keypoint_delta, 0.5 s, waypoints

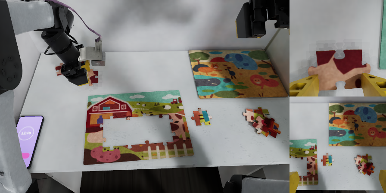R 248 250 326, -3 87 49, 100 -1 7, 94. L -185 535 444, 30 95 0, 12 -3 -99, 49. Camera 571, 2 83 56, 100 -2 0

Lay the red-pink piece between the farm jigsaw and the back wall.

R500500500 L504518502507498506513495498
